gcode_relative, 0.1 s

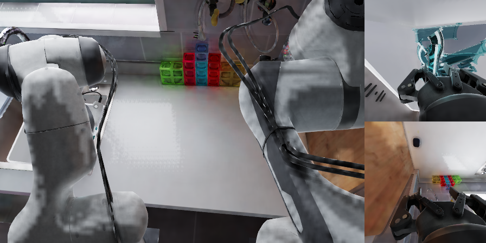R 353 -165 601, 47 -1 -88, 0 100 -1, 88. L 457 560 82, 11 28 -95, -99 10 -9, 57. Camera -106 -12 1117, 53 11 -84, 10 -99 -6

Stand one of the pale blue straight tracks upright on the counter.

T2 G91 G1 X0.5 Y0.7 Z-2.6 A0.0 B0.0 C0.0 S58.2
